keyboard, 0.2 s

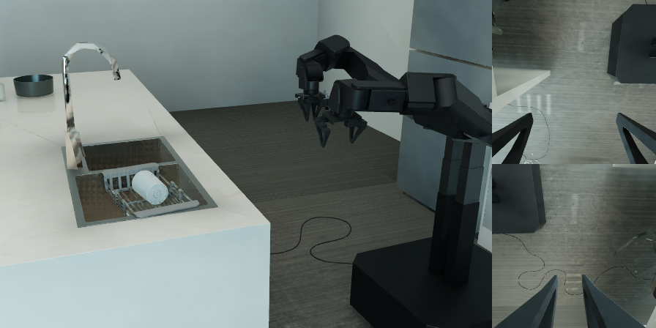R 240 573 2069, 2 100 -6, -92 0 -38, 29. L 278 538 1676, -7 98 16, 92 0 40, 99. Base. Camera 706, 0 34 94, 100 0 0

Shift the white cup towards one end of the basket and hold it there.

R> r2 w1 L> a2 r6 w4
